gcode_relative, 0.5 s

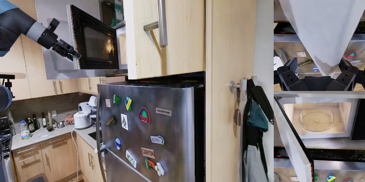R 376 51 88, 81 -7 -58, -9 -100 0, 85. Camera 102 -634 -3, 69 71 -13, 71 -70 -6

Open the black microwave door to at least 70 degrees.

G91 G1 X-9.1 Y25.2 Z1.8 A0.0 B0.0 C-1.3 S85.0
